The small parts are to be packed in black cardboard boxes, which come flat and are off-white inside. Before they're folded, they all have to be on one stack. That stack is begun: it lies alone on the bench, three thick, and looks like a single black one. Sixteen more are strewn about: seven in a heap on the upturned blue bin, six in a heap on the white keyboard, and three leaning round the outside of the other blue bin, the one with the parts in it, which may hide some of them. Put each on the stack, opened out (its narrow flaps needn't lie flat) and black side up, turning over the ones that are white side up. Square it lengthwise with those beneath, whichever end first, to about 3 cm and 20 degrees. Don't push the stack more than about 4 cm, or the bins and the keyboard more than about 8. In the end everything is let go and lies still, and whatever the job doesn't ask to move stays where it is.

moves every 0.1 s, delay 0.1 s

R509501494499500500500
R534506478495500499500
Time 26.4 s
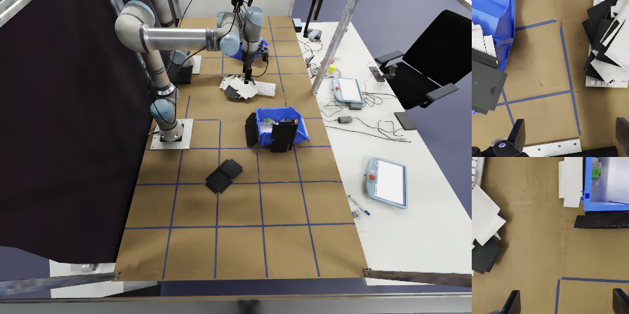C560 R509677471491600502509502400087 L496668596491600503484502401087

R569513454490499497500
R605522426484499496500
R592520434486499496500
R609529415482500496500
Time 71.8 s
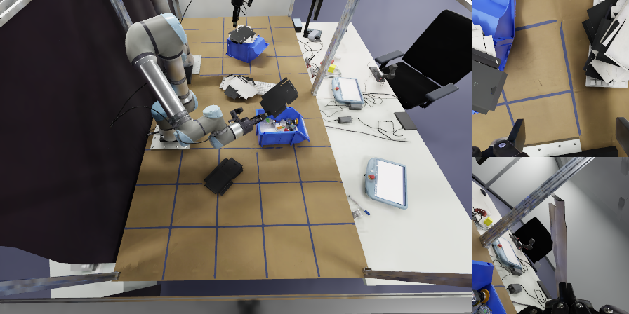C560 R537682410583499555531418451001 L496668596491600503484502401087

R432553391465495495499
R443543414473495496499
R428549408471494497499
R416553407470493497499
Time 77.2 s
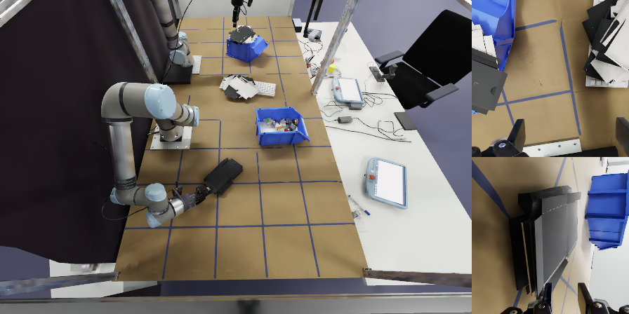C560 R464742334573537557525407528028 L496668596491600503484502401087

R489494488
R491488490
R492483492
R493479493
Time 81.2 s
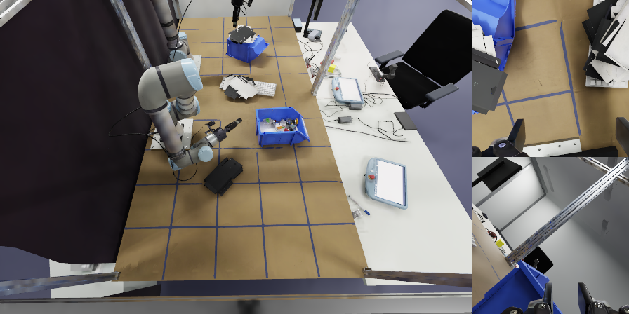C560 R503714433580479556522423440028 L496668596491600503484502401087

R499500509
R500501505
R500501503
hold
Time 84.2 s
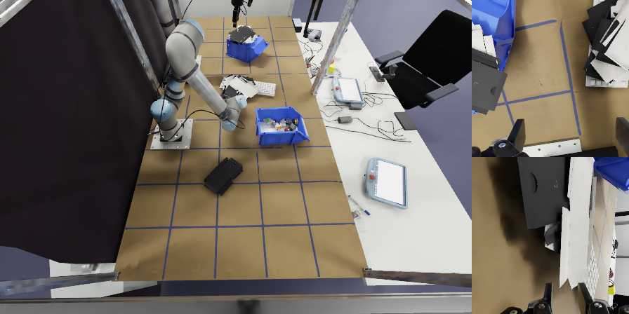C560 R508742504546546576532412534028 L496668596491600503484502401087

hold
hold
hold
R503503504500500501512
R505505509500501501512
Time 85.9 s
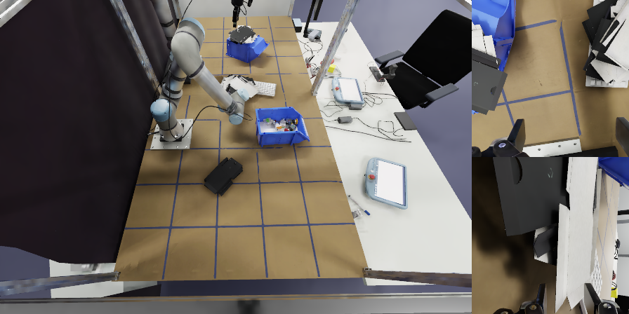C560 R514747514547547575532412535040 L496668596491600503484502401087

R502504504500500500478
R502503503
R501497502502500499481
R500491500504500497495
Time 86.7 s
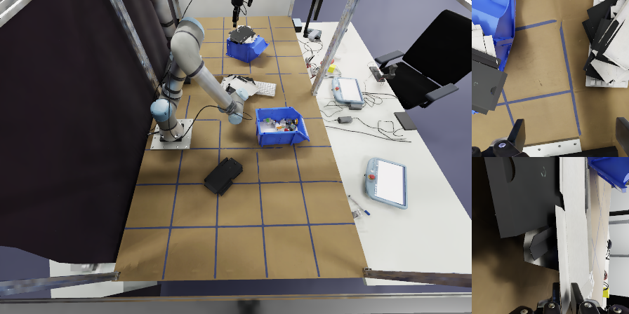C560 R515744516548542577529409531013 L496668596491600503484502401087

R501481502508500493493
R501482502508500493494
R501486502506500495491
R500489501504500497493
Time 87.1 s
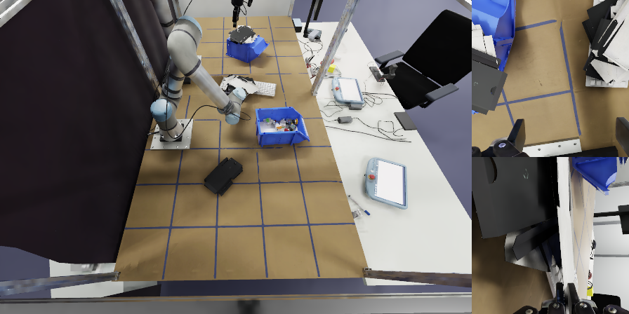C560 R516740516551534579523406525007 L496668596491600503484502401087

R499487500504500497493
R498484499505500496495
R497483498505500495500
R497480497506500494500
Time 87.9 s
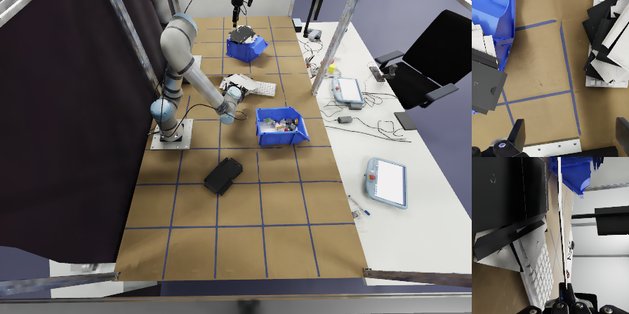C560 R515731515553522582515402516001 L496668596491600503484502401087

R498495499
R499498499
hold
hold
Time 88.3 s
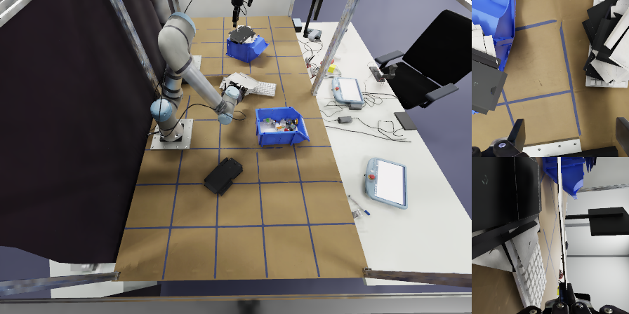C560 R515729515553519583513402514001 L496668596491600503484502401087

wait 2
R500499499500500499499
R501495497499498496499
R503489493499496492499
R505482488497493486499
R507474482496490479499
R508466475495487473499
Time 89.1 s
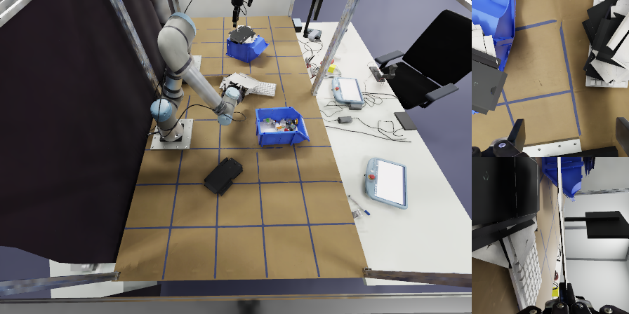C560 R515727514552517584507401515001 L496668596491600503484502401087

R507460468494485467499
R504455460494483461499
R500452451493482456499
R494450443493482452499
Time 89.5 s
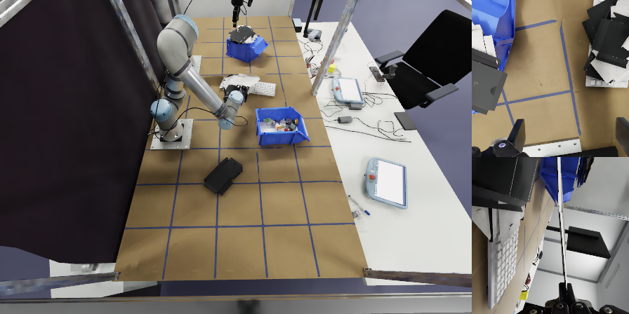C560 R517718507544508589480404519001 L496668596491600503484502401087

R487450435492481448499
R480450428492481445499
R472453422493482443499
R465456417494482443499
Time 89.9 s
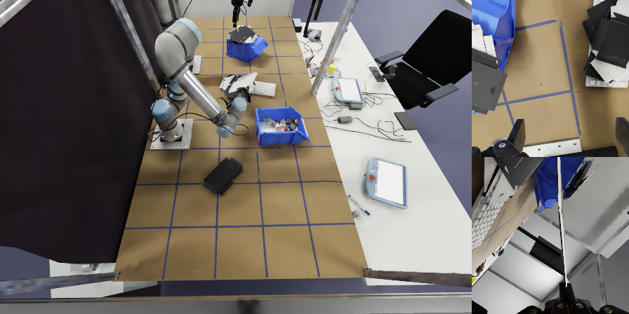C560 R514706492531497595439423517001 L496668596491600503484502401087

R458460414494483443499
R452464412495483444499
R448468412496484445499
R445473413497484448499
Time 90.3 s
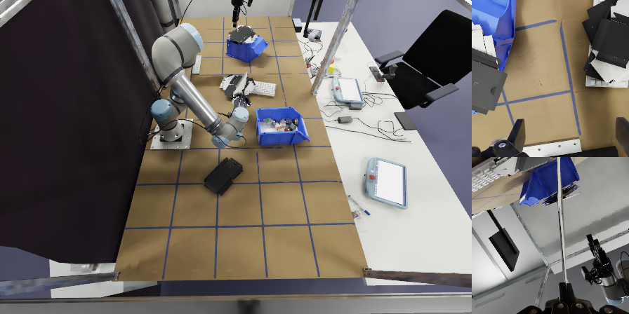C560 R505696472513491599409460509001 L496668596491600503484502401087

R444477417498485452499
R445481423499486456499
R448484430500488462499
R454488440500490468499
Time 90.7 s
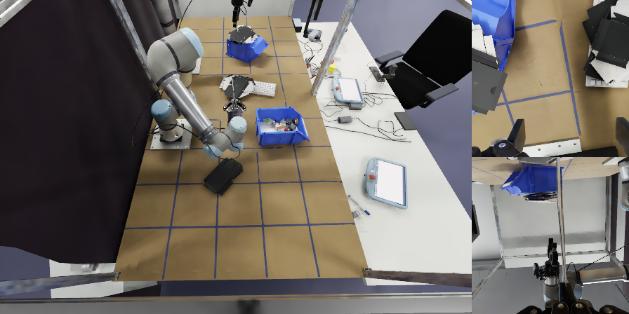C560 R492690452497491600400501497001 L496668596491600503484502401087

R462491451500492474499
R472494464500494481499
R483496477500496488499
R490497487500498493499
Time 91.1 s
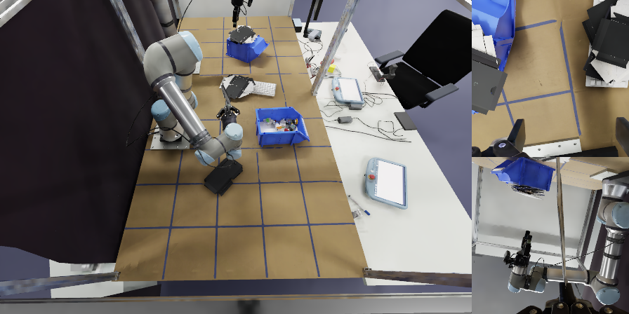C560 R482688439487492599403524489001 L496668596491600503484502401087

R496498493500499496499
R498499497
R500499498
hold
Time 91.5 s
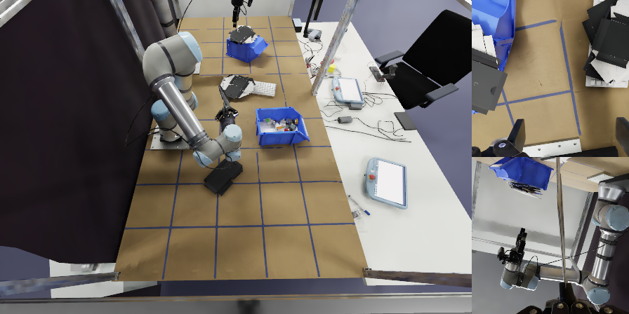C560 R481687437486493599405528488001 L496668596491600503484502401087

hold
R501500497500499499499
R501502491500498495499
R501506480499497490499
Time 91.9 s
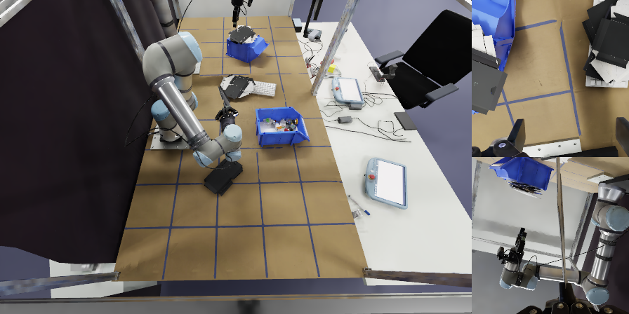C560 R481687436485493599405529488001 L496668596491600503484502401087

R502511467499495483499
R502517453499493476499
R502522439499491469499
R502528426499489463499
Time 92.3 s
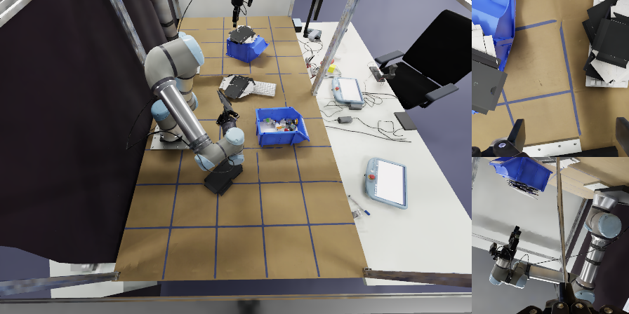C560 R481689429481496598410541484001 L496668596491600503484502401087

R500534415499486459499
R499539405500484455499
R497544396501482453499
R495548390502479452499
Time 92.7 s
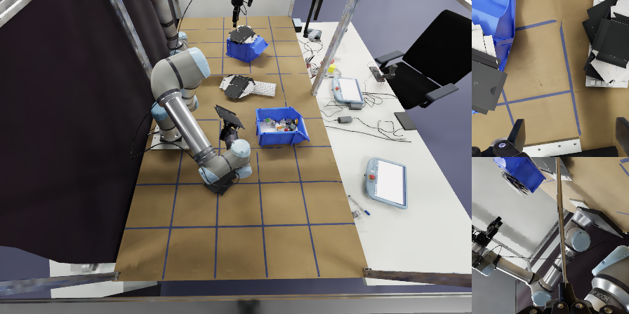C560 R482696410470505595431568475001 L496668596491600503484502401087

R492551386503478453499
R490554384503476454499
R488554384504475456499
R486554387505475459499
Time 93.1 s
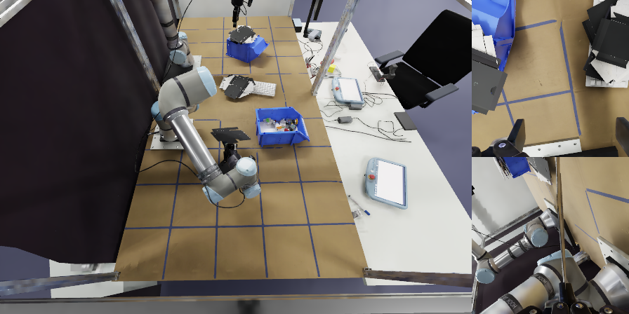C560 R480708383458517589468589468001 L496668596491600503484502401087

R485551392505475463499
R485548400505476467499
R485543411505477472499
R487538424505480476499
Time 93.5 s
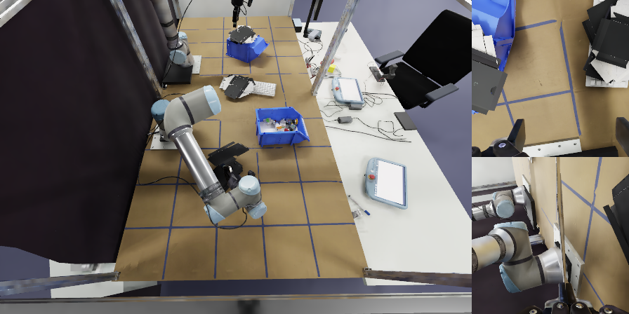C560 R477720357448529580505595469001 L496668596491600503484502401087

R489531438504484482499
R491523455503488487499
R494515471502492492499
R497510484501496496499
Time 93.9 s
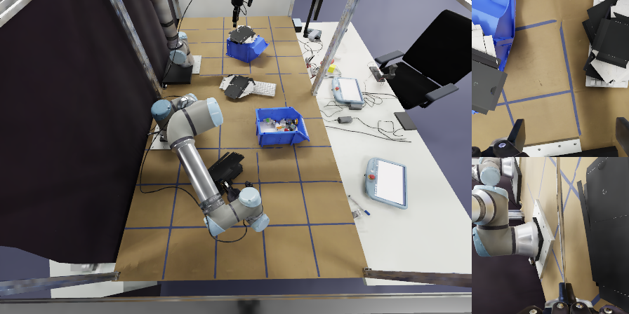C560 R475727341442536573525593475001 L496668596491600503484502401087

R498506492501498498499
R499504497
R500503499
R500503500
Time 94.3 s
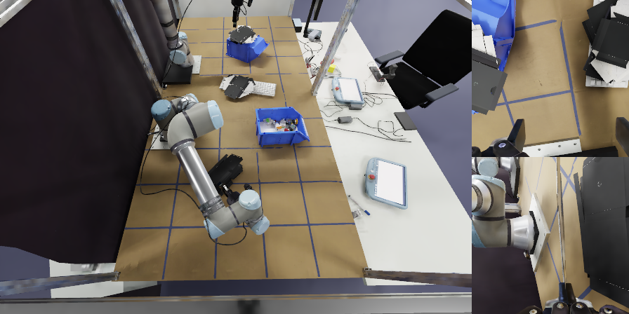C560 R474728338441537572528593476001 L496668596491600503484502401087

R500502500
hold
hold
hold
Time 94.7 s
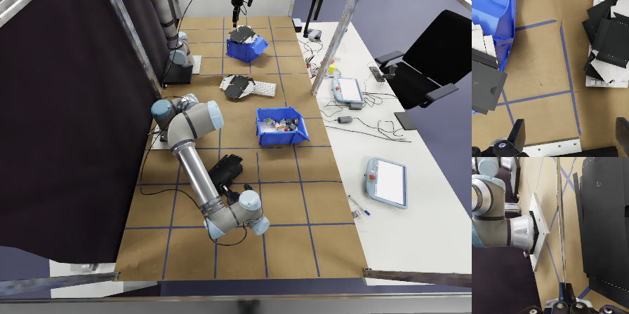C560 R474729338441536572529593476001 L496668596491600503484502401087

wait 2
R500506500
R500512501
R499517501
R499521502500501500499
R498523502
R499519501
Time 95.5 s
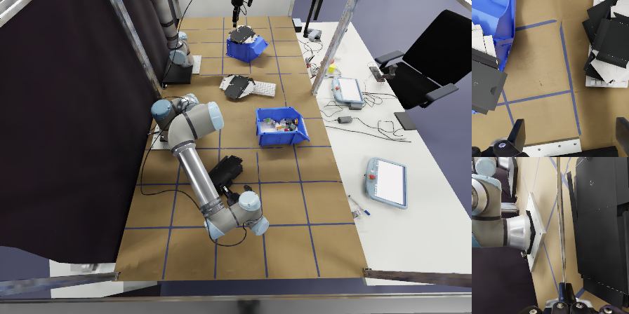C560 R474732338441537572529593476001 L496668596491600503484502401087

R501518500
R503517498
R504516497
R505515496
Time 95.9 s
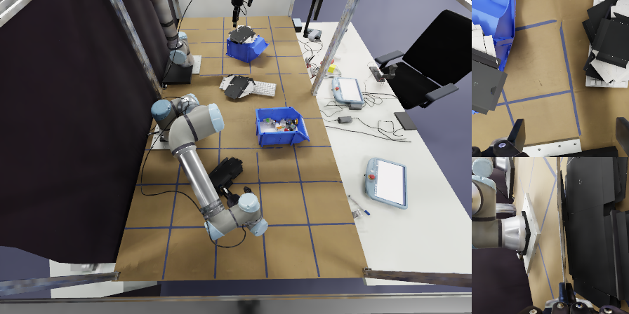C560 R474737338442537573528593476001 L496668596491600503484502401087

R505511497
R504509498
R503507499500500500527
R502505500500500500527
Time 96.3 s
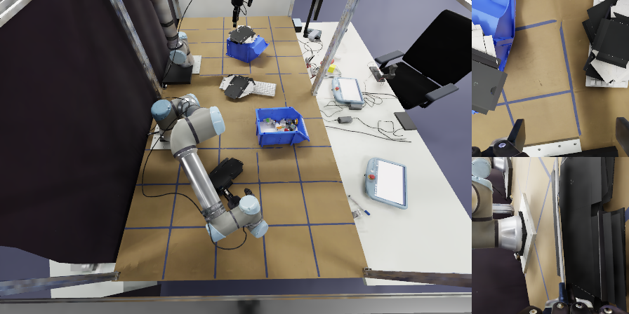C560 R475740337442537573528593476001 L496668596491600503484502401087

R502504499500500500527
R502502499500500500527
R507501495500500500519
R511501492500500500505
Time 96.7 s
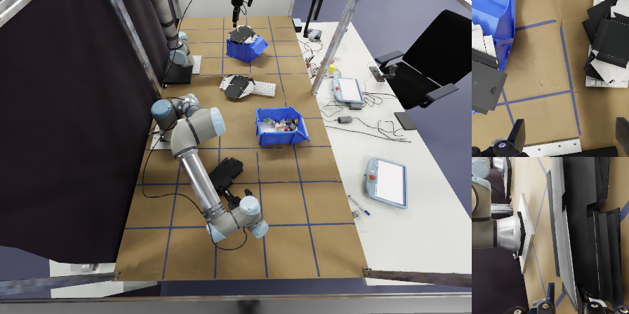C560 R475741336442537573528593476025 L496668596491600503484502401087

R515500489
R515500489
R516500488
R516500487
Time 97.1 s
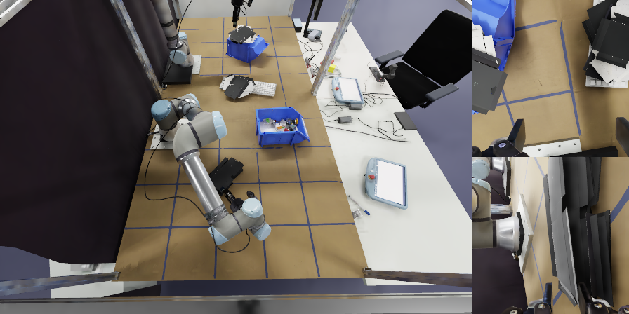C560 R478741334442537573528593476028 L496668596491600503484502401087

R516500487
R515499488
R512499491
R510494493
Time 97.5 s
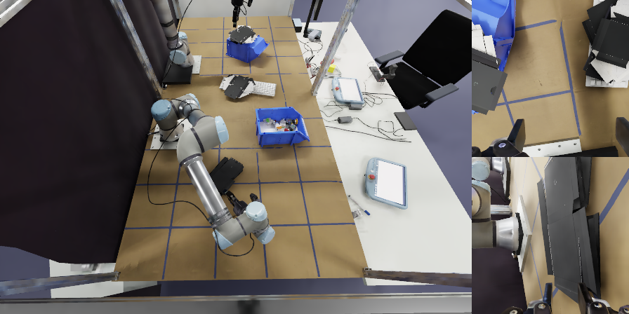C560 R482741331442537573528593476028 L496668596491600503484502401087

R508488494
R507483495
R507480495
R507478496
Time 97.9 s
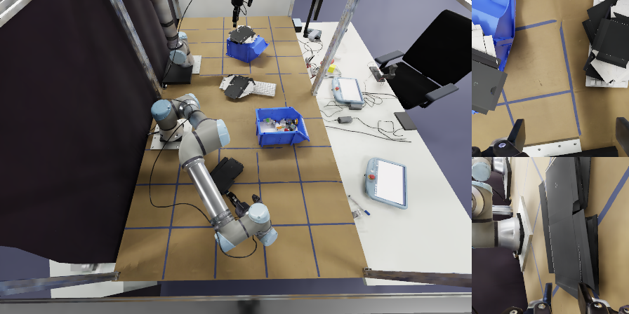C560 R484739329442537573528593476028 L496668596491600503484502401087

R507477496
R506481497
R504486498
R503492499
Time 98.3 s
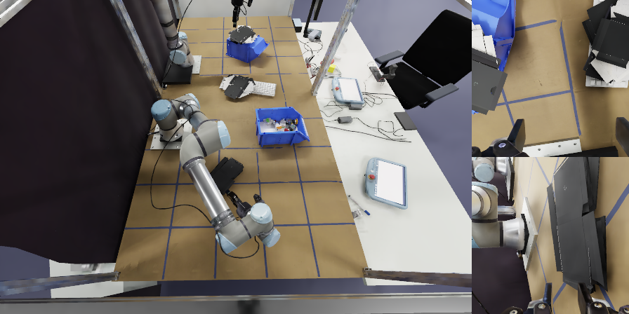C560 R485734328442537573528593476028 L496668596491600503484502401087

R502496500
R501498501
hold
hold
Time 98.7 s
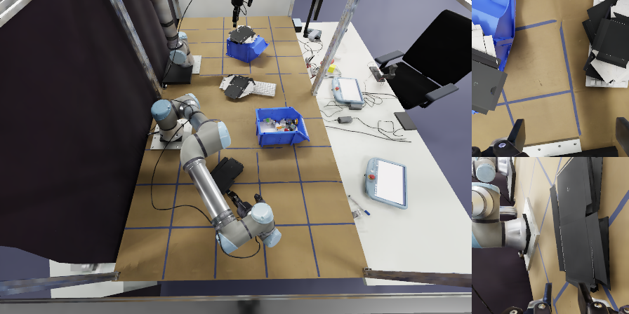C560 R486732327442537573528593476028 L496668596491600503484502401087

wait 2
R501499504500501501500
R505496515501504503500
R510490532503508507500
R517483552505514513500
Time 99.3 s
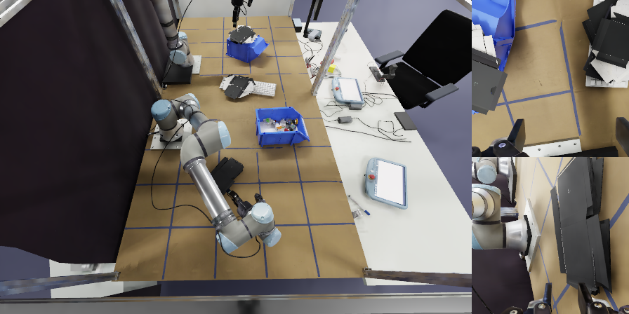C560 R486732329442536574527593476028 L496668596491600503484502401087

R524475574508519520500
R531466594510523527500
R537457610513527535500
R542449623514529543500
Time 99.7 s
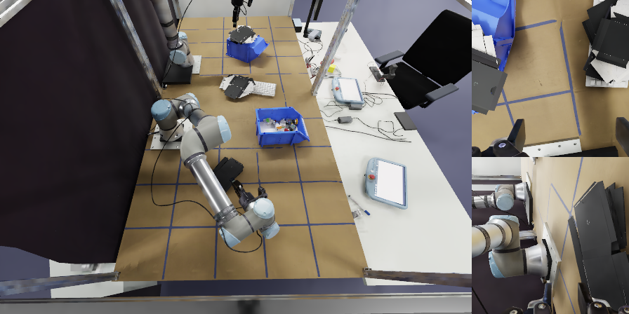C560 R491727345449523583510597479028 L496668596491600503484502401087

R533458597511523535500
R536453602512523541500
R538450607514522548500
R542445618516523558500
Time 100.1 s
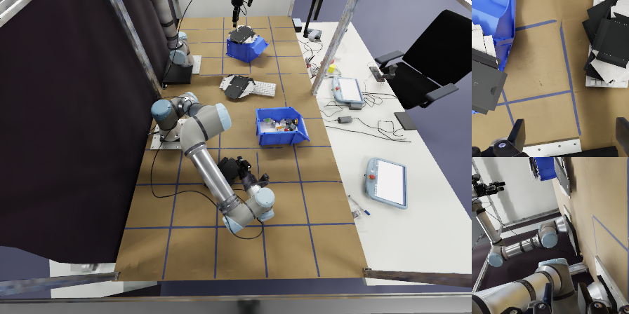C560 R500716372465500594474596491028 L496668596491600503484502401087

R533456594513518548500
R534457597515517554500
R533461598516515559500
R533464604518515566500
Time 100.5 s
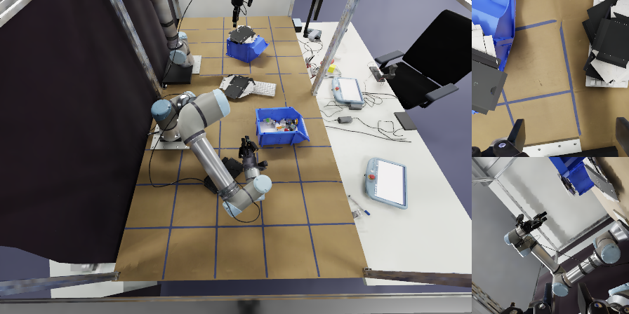C560 R509705397487477596435576509028 L496668596491600503484502401087

R531469608520513572500
R526478606520511574500
R518488600520508573500
R510497592519506568500
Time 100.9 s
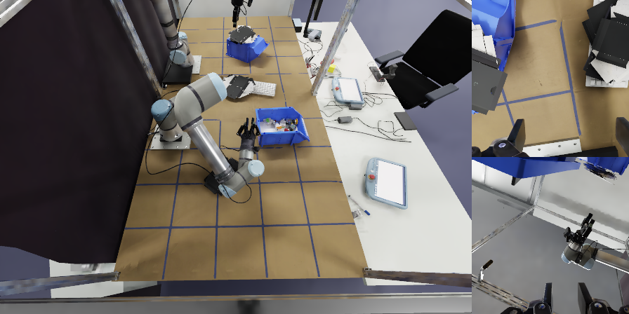C560 R516697423516463592407526527028 L496668596491600503484502401087

R503504582518505562500
R497508570516503554500
R494509557513502544500
R494508541509501532500
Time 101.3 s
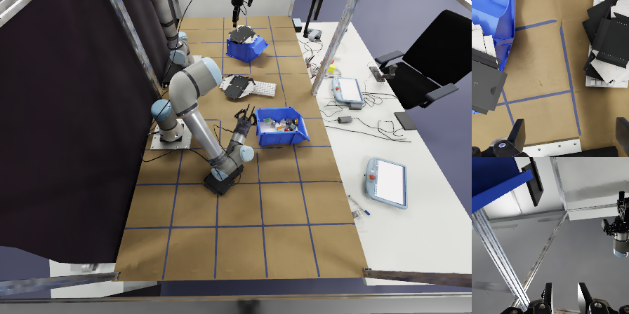C560 R518697443540465585409471531028 L496668596491600503484502401087

R495506526506501520500
R497503515503501511500
R499502507502501505500
R500500503
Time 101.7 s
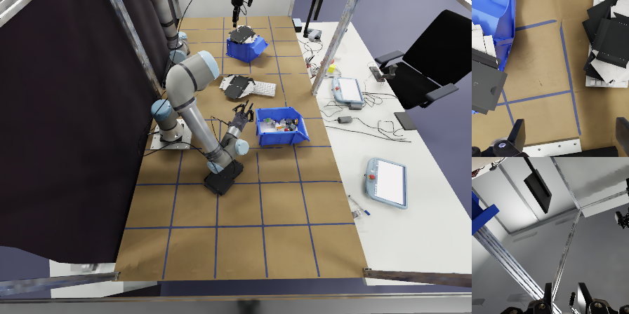C560 R516698451547470583418451529028 L496668596491600503484502401087

R500500501
hold
hold
R500502504500499502500
